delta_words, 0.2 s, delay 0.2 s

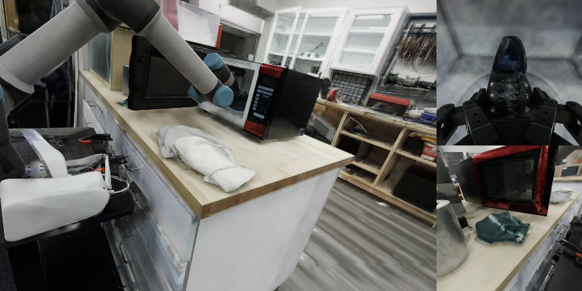R 145 161 1064, 58 53 62, 73 0 -69, 63. Camera 267, 7 37 93, 98 -19 0

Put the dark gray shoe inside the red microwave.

R right 2 down 3 away 2 tipaway 0 open 22
